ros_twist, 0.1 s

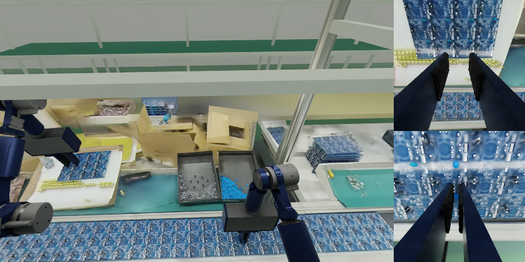R 414 -156 17, 0 0 -100, 2 -100 0, 6. L 623 471 174, 24 -4 -97, 5 -100 6, 26. Base. Camera 115 0 687, 81 -1 -59, -1 -100 -1

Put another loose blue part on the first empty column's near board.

right_twist: {linear: {x: -0.006, y: -0.001, z: -0.006}, angular: {x: -0.01, y: 0.02, z: 0.00}}
right_gripper: {position: 0.021}
left_twist: {linear: {x: 0.000, y: 0.000, z: 0.000}, angular: {x: 0.00, y: 0.00, z: 0.00}}
left_gripper: {position: 0.026}
cmd_vel: {linear: {x: 0.000, y: 0.000}, angular: {z: 0.00}}
